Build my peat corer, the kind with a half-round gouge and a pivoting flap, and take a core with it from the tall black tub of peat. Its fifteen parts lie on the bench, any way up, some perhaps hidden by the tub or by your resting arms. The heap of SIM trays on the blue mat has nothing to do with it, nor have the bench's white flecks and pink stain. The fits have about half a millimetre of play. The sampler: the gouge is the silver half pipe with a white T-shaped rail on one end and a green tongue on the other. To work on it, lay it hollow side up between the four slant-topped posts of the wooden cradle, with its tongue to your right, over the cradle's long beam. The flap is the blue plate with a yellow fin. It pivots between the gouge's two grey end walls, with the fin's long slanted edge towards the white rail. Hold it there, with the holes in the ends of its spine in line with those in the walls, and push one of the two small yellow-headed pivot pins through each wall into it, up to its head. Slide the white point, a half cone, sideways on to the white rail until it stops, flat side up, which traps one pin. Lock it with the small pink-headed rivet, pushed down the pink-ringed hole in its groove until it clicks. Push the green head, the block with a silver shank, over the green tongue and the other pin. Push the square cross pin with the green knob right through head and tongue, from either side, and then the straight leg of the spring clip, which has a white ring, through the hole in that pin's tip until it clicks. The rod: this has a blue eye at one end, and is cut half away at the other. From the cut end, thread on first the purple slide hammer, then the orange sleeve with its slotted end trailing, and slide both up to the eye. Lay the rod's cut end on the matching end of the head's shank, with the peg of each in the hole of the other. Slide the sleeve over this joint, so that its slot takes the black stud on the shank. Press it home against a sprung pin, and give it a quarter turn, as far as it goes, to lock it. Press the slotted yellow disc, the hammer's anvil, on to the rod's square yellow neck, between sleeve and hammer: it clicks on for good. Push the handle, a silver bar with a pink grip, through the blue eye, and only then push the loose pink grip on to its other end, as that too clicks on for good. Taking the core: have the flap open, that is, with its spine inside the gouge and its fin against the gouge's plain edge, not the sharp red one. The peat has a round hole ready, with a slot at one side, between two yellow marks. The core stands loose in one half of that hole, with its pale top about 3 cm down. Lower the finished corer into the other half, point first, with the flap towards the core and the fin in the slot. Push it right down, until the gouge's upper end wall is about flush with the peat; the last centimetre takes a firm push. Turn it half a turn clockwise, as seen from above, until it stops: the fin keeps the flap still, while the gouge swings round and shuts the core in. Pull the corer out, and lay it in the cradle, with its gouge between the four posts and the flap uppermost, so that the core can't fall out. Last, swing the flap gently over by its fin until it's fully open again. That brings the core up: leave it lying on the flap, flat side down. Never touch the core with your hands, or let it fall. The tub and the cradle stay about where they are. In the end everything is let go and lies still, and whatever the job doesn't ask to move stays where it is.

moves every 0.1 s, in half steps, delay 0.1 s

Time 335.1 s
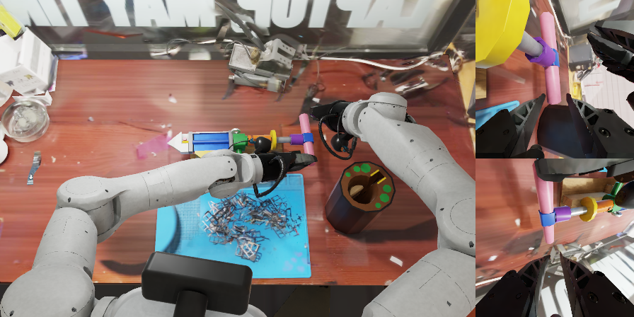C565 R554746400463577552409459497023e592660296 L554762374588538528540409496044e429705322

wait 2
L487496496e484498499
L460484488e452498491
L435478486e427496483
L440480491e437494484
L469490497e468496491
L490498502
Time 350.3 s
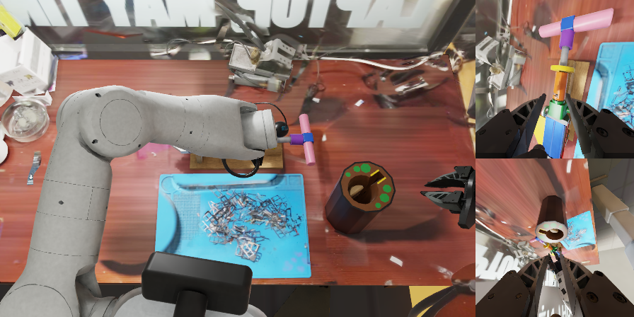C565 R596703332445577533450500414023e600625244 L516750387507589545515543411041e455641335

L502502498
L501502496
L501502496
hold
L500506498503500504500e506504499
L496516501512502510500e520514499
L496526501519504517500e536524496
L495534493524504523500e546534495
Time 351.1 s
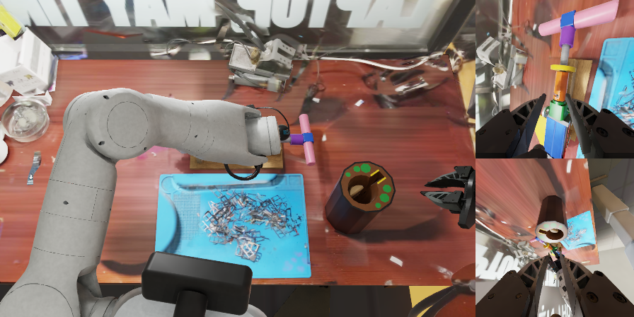C565 R596703332445577533450500414023e600625244 L516753388501586552511551415041e459643335

L500530490526506522500e547536493
L506524485521508519500e541532492
L506512489514506512500e525520494
L503506493505504503500e510508496
hold
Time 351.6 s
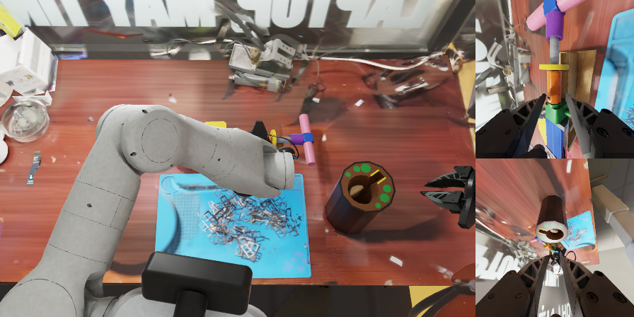C565 R596703332445577533450500414023e600625244 L516757386493576565500565424041e467649333

hold
L501498504
L501498504
hold
hold
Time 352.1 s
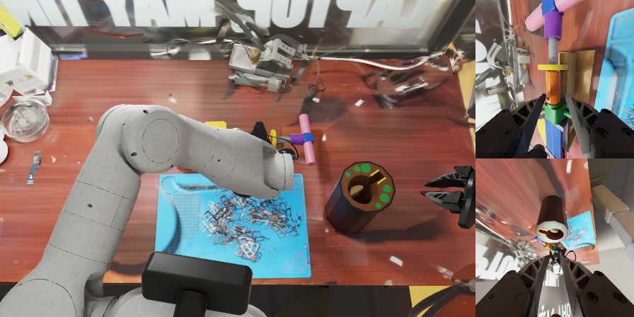C565 R596703332445577533450500414023e600625244 L516757386494576565500565424041e467649333

hold
L499504504
L499506506
L499508506
L499508504
L500508502e515500494
L500510502e517498493
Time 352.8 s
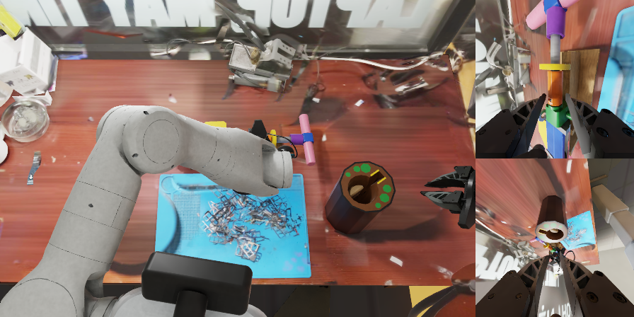C565 R596703332445577533450500414023e600625244 L516759388494576565500565424041e468650333

L501504504
L501504504500498502500
L501506504
L500510502
L500510502
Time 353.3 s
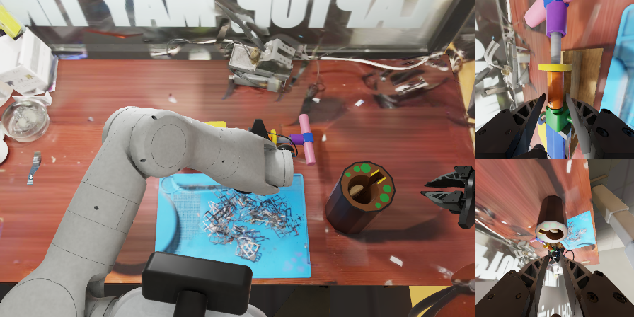C565 R596703332445577533450500414023e600625244 L515760390492575565500565424041e470651332

L502508502
L502508502
L500508502
L500506500
L502504498498500500460
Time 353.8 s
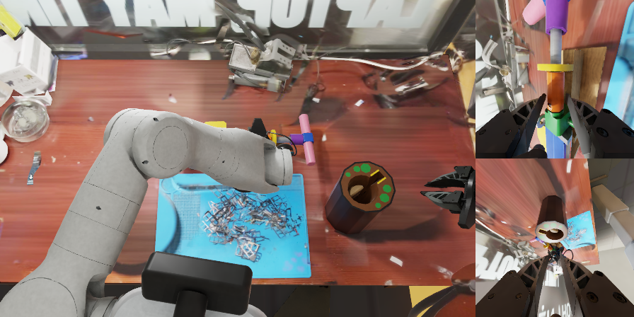C565 R596703332445577533450500414023e600625244 L515761391492575565500565424041e470652332

L502502498498500500460
L502502498500500500473
L502500500500500500475
L502500498500500500475
L502500498500500500475
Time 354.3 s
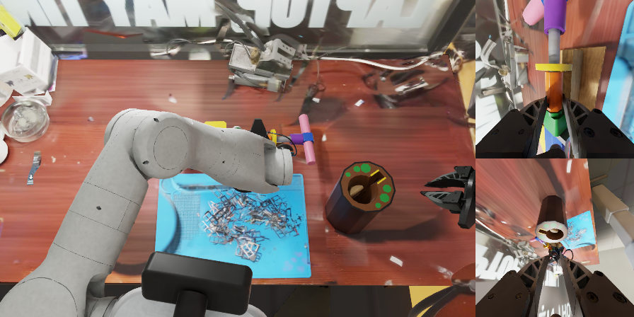C565 R596703332445577533450500414023e600625244 L515761390492576565500565424026e470651332

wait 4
L500484500
L500468500
L499454504
L498446514
L498446514
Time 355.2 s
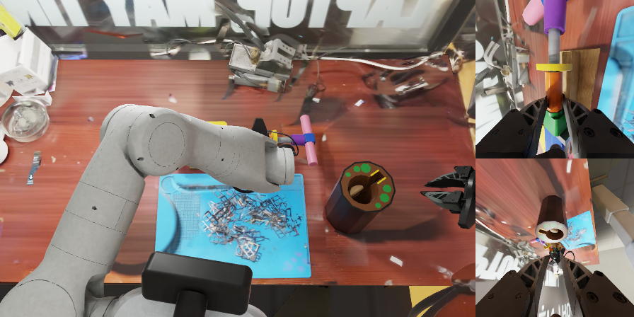C565 R596703332445577533450500414023e600625244 L516756388492577564500564423026e469647332

L498446512
L496464513e501470492
L498480514e505482493
L498490510
L500490510
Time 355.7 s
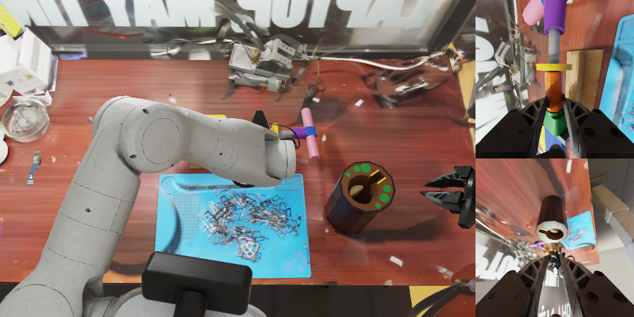C565 R596703332445577533450500414023e600625244 L516750389492577564500564423026e469641331

L498490510
L498490510
L497494509
L499496506
L499496504
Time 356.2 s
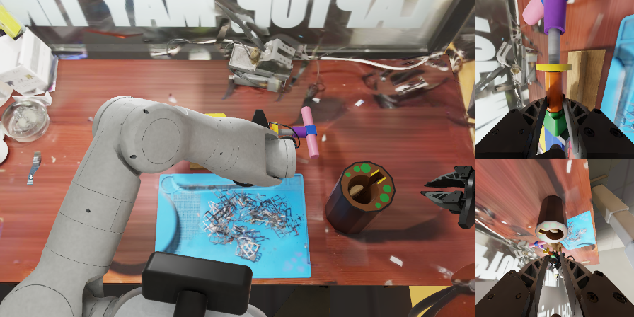C565 R596703332445577533450500414023e600625244 L516749389492576564500565424026e469641331

L499498504
hold
hold
hold
hold
R500500500500500500529
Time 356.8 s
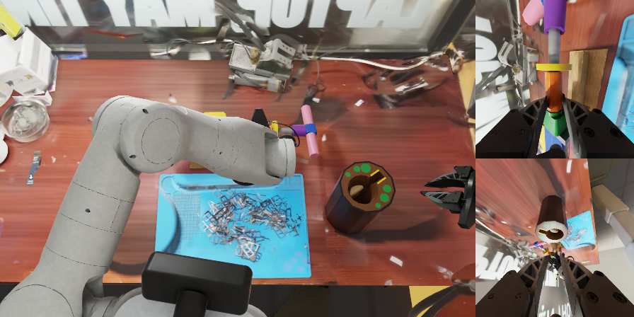C565 R596703332445577533450500414023e600625244 L515749390492576565500565424026e469641331

R500500500500500500529
R500500500500500500516
hold
hold
hold
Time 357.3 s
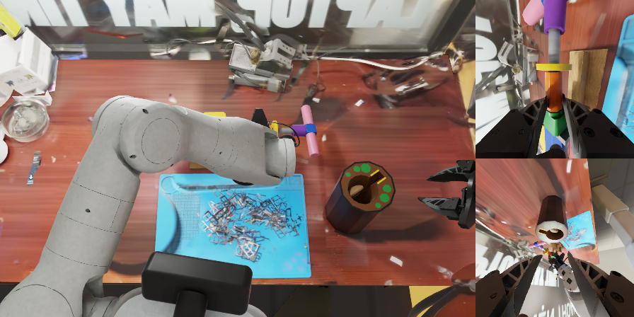C565 R596703332445577533450500414051e600625244 L515749390492576565500565424026e467641331

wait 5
L513496494497500492490e494498501
L552486480488504474490e473490508
L605456459478510451490e448480514
L648406449475518431490e426472516
L671342443477526417490e407468513
L669278441482532412490e398468508
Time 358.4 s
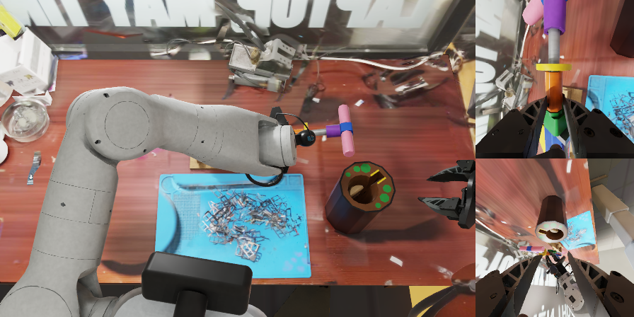C565 R596703332445577533450500414051e600625244 L544733379538579548515545412026e454637333

L642234439491536414490e399472500
L600226438498536423490e408476494
L556266445505530441490e426482491
L525346464506520463490e452490493
L507436483501508484490e481496497
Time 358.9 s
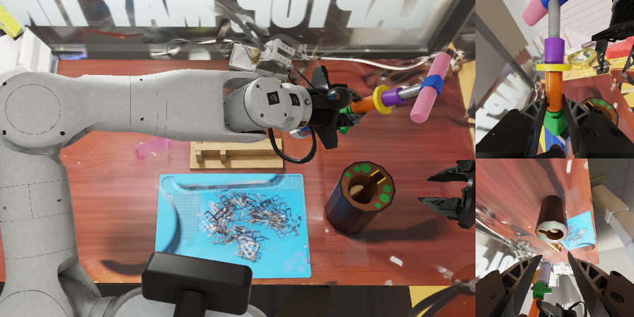C565 R596703332445577533450500414051e600625244 L567676365586543528512535407026e435632333

L503484491
L505492493
L505490493
L505490495
L505490495
L503492495
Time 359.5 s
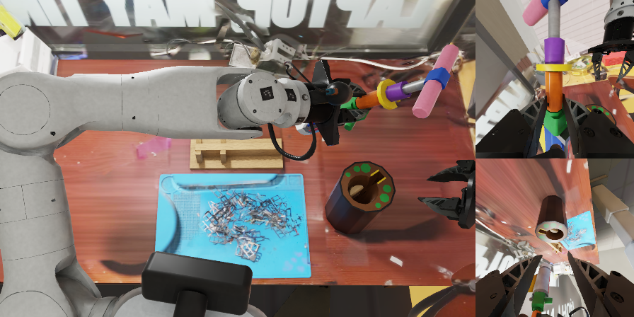C565 R596703332445577533450500414051e600625244 L567674365587541527513535407026e433631333

L503494495
L501498496
hold
hold
hold
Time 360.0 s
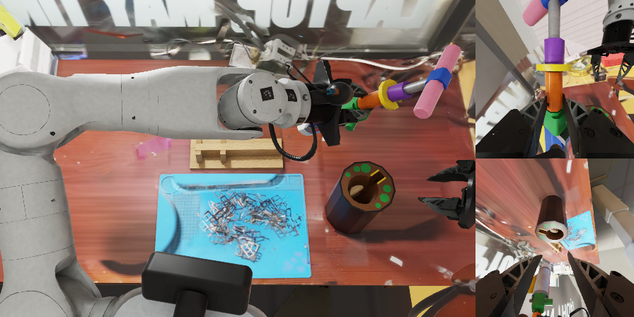C565 R596703332445577533450500414051e600625244 L568674364587541527512534407026e434633333

L516502483495508495490e505512505
L547508440481524481490e515544518
L571510396466542467490e527584530
L568508378459550458490e531608532
L547498398463544459490e528606522
L522500436475528471490e518578511
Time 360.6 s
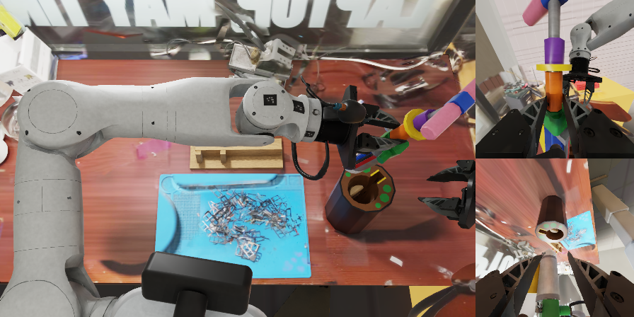C565 R596703332445577533450500414051e600625244 L582671341598514487485511402026e438647338

L508504474488510488490e507536505
L501506494
L499502496
L499502496
L499502496
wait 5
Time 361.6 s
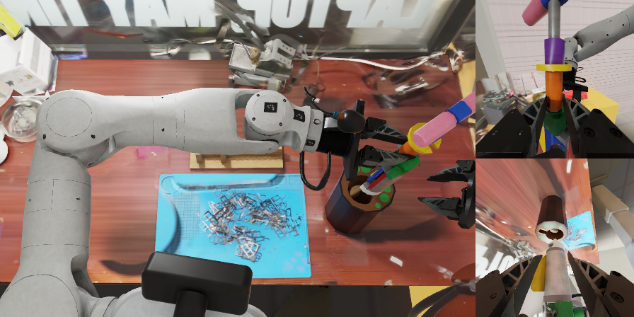C565 R596703332445577533450500414051e600625244 L583672338598508482481507402026e440655339

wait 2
L497510507498500498490
L494520511495498497490
L490530516495496497490
L488530516493498495490
L490528514493498495490
L492528515495496497490
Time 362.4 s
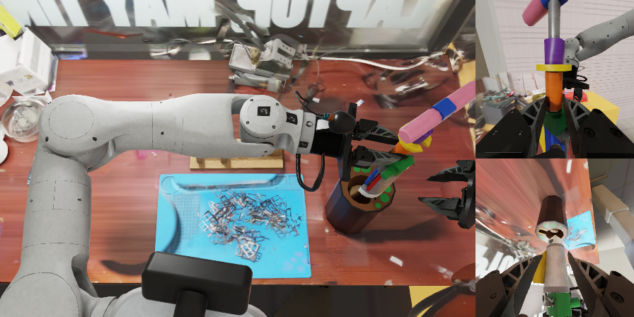C565 R596703332445577533450500414051e600625244 L580677340599502483483503402026e439659339

L492526511495498497490
L495516507
L499518504
L500518500
L500522498
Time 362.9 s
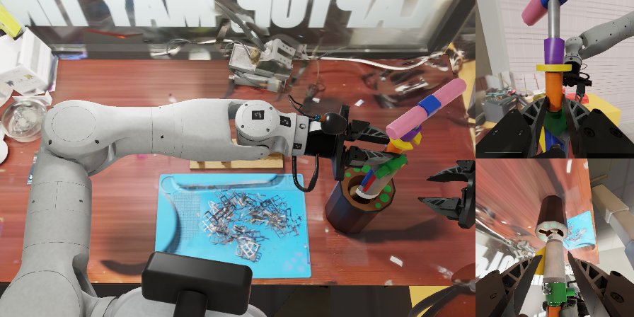C565 R596703332445577533450500414051e600625244 L579681343599500484484501401026e438663339

L501520496
L502518498
L501516496
L501514496
L503514495
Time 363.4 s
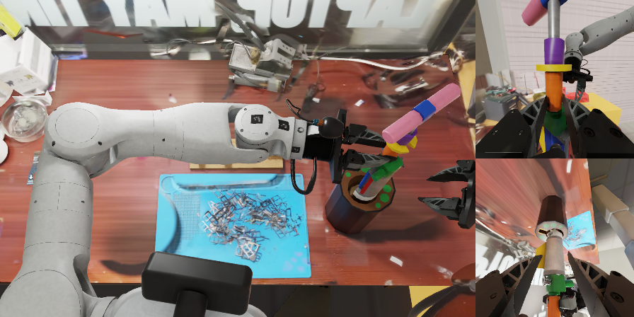C565 R596703332445577533450500414051e600625244 L579684343599500484484501401026e438665339

L503512495
L501512496
L502510498
L502512498
L501510496
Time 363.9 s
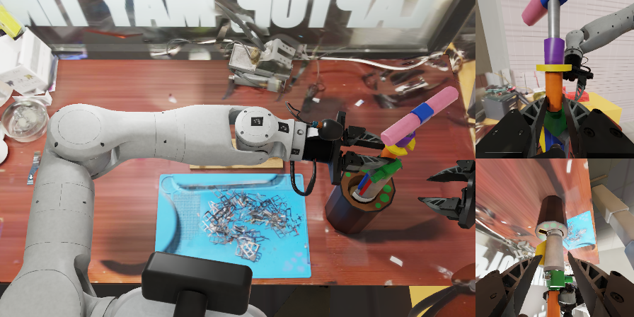C565 R596703332445577533450500414051e600625244 L579686343599500484484501401026e439666339

L501512494
L501510496
L501510496
L501510496
L503512495
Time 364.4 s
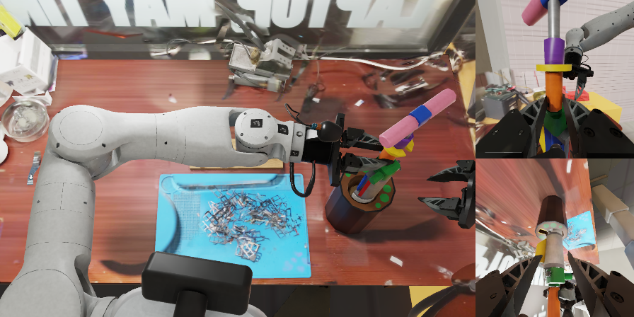C565 R596703332445577533450500414051e600625244 L579688343599500484484501401026e439667339

L503512495
L501508496
L501506496
L501504496
L501504496
L501502496
L501502496
L501502496
hold
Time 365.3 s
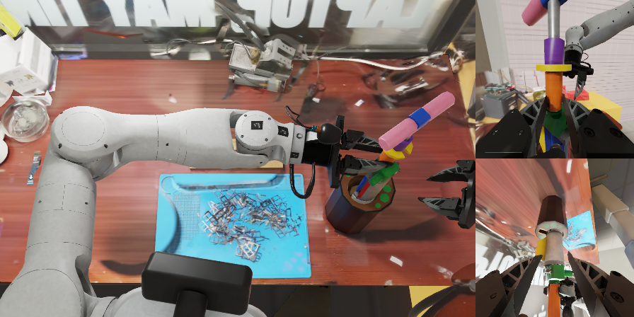C565 R596703332445577533450500414051e600625244 L579690342599500484484501401026e439668339

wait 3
L500512500
L500524500
L498532500
L498532500
L500530502
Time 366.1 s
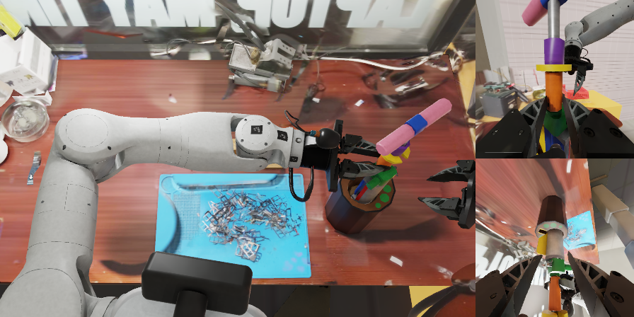C565 R596703332445577533450500414051e600625244 L579695342599500484484501401026e440670339

L500530502
L500530500
L500532500
L500532500
L498532500
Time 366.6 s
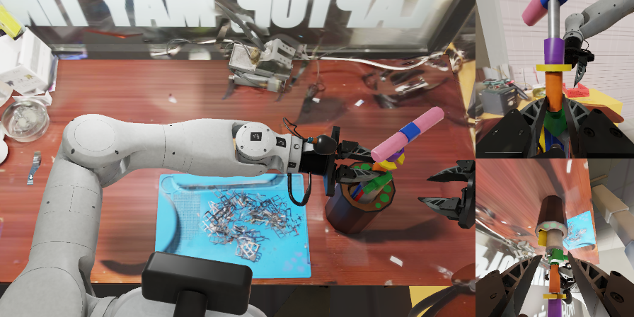C565 R596703332445577533450500414051e600625244 L579702342599500484484501401026e442673338

L498530500
L500526500
L500522500
L500520498
L500520500
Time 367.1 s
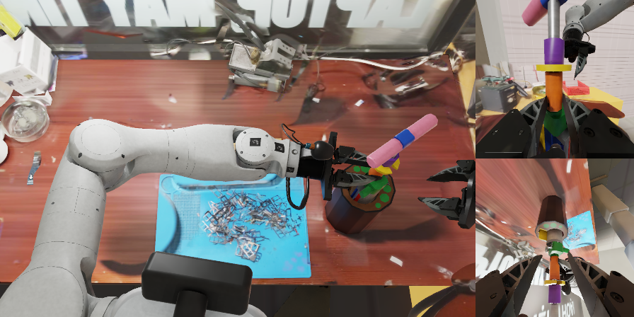C565 R596703332445577533450500414052e600625244 L579708342599500484484501401026e443676337

L500518500
L500516500
L500514498
L500514498
L500514500
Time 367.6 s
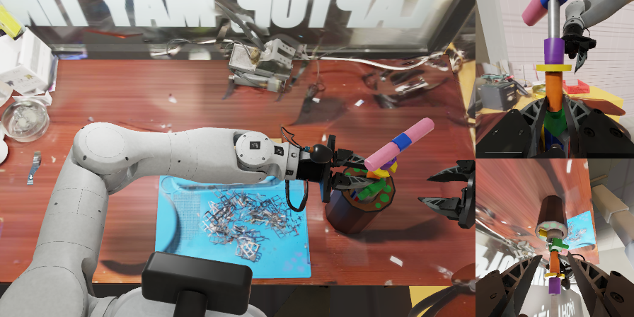C565 R596703332445577533450500414052e600625244 L579711342599500484484501401026e444678337

L500512500
L500510500
L500508498
L500508498
L500508500
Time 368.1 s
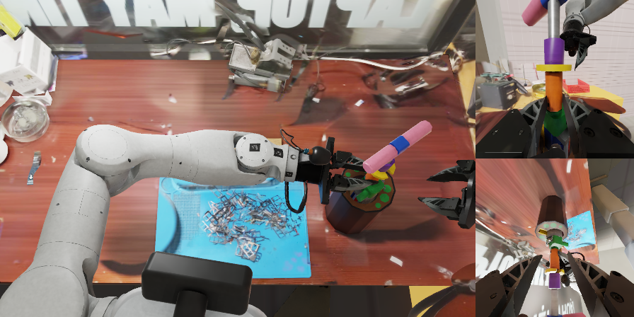C565 R596703332445577533450500414052e600625244 L579713342599500484484501401026e444679336

L500510500
L500510500
L500510498
L500510500
L500510500
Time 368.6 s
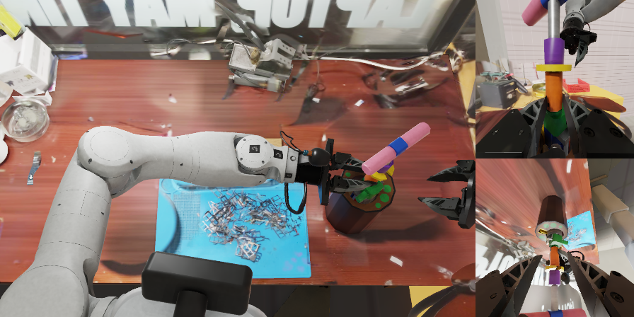C565 R596703332445577533450500414052e600625244 L579715343599500484484501401026e445680336

L500510500
L500506498
L500504498
hold
hold
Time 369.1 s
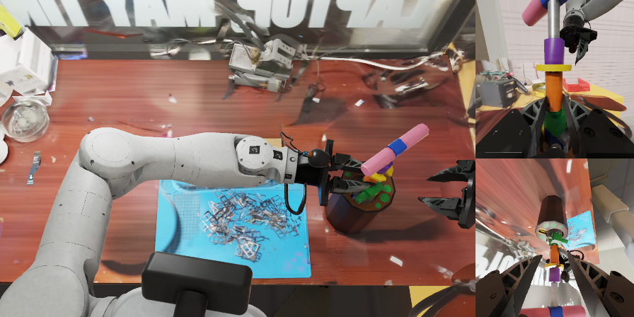C565 R596703332445577533450500414052e599624244 L579716343599500484484501401026e445681336

hold
R498492502498504502500e498498500
R492472513495518509500e493488497
R487444522493532517500e484476490
R482424525492540524500e477468485
R479412523488544528500e473464482
R479410520487542532500e473466482
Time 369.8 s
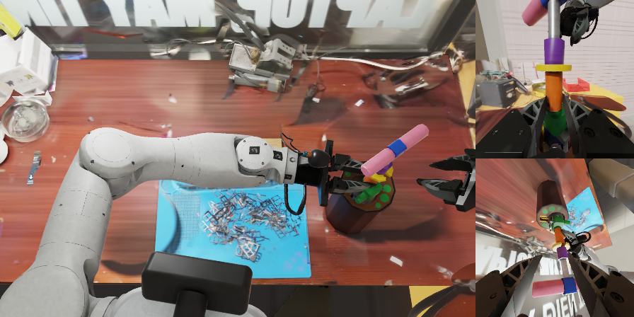C565 R591688337442569544428482433052e596619242 L579716342599500484484501401026e445681336

R480418513487538530500e473470482
R483434507488528524500e477476483
R488458502494516515500e486484488
R496484499499506506500e493494493
hold
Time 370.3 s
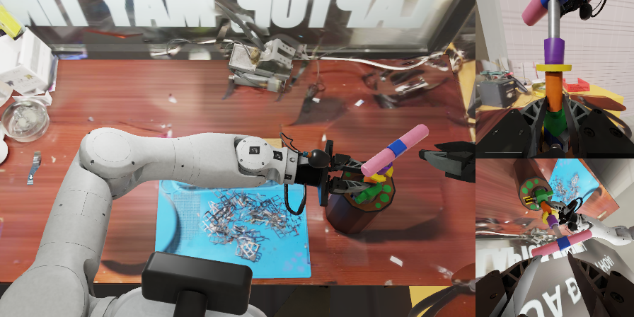C565 R588674339440561552421463451052e591614239 L579716342599500484484501401026e445681336

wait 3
R500500502e498498500
R504496510500506500500e496496503
R509492519502510500500e494492503
R514486526502514500500e493490505
R520484535502520498500e491488507
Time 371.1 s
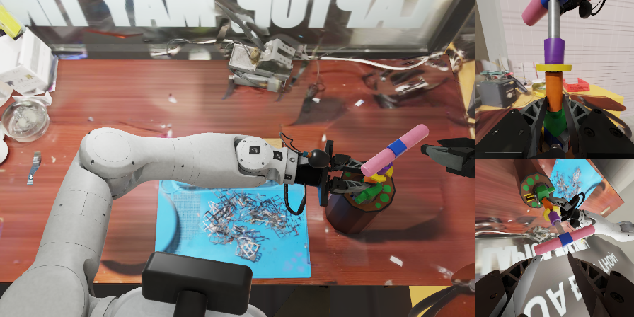C565 R589672343443560556418463457052e590612239 L579716342599500484484501401026e445681336

R527478542504524497500e487486508
R529476544502526500500e486484512
R533476545500530500500e484482515
R540474548502532498500e482480515
R542476546500534498500e480478517
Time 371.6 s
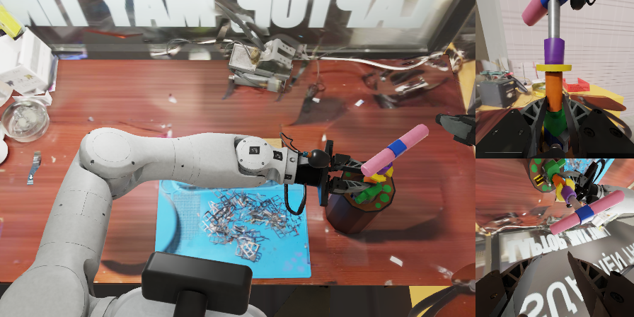C565 R598666355461559571409464480052e586608242 L579716342599500484484501401026e445681336

R545478542496538501500e476478518
R544478538494538501500e475476520
R541482532494538501500e473476522
R539488526492538501500e473478522
R531496519486538504500e471478525
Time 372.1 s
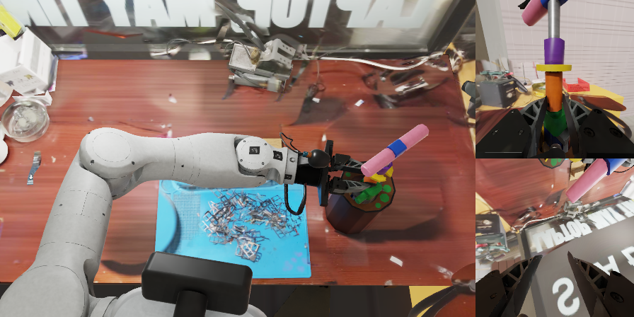C565 R610661364487562577409462516052e579602246 L579716342599500484484501401026e445681336

R524500512484536504500e470478527
R519504505483534505500e468480527
R508510499481534505500e468480529
R499514494479530505500e466482530
R484520488475526508500e466484532
